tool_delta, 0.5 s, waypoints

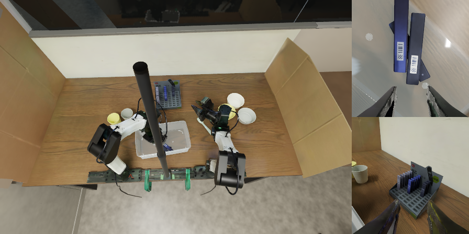R 107 774 504, -73 10 67, 67 -11 74, 33. L -117 951 357, 25 96 -15, -62 4 -79, 37. Camera 1007, 0 88 48, 100 0 0

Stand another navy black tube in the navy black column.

R500500500500499500501 L498497520503496502499
